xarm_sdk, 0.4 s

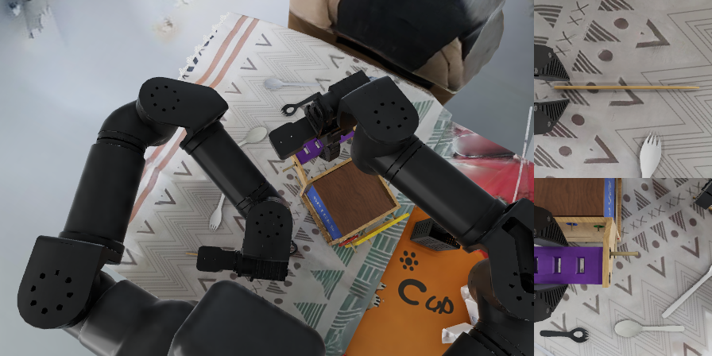R 451 50 179, 0 -1 -100, 52 86 -1, 44. L 172 50 38, 0 0 -100, 92 40 0, 21. Camera 164 18 1035, 19 11 -98, 49 -87 0
right.set_servo_cartesian([451.0, 50.4, 178.9, -179.6, 0.2, 148.9])
right.set_gripper_position(346)
left.set_servo_cartesian([172.1, 49.8, 38.4, 179.8, 0.2, 113.5])
left.set_gripper_position(168)

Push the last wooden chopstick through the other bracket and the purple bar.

right.set_servo_cartesian([451.0, 50.4, 179.1, -179.6, 0.2, 149.0])
right.set_gripper_position(0)
left.set_servo_cartesian([170.2, 49.1, 34.3, 179.9, 0.1, 113.5])
left.set_gripper_position(180)
